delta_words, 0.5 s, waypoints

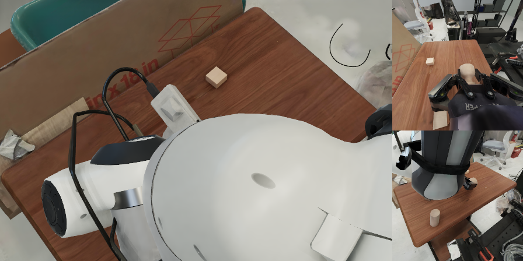R 61 776 385, 67 55 50, 60 1 -80, 48. Camera 822, 0 88 48, 100 0 0

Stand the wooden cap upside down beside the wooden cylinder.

R left 58 up 12 near 57 tipnear 24 ccw 17 tipleft 23 close 39
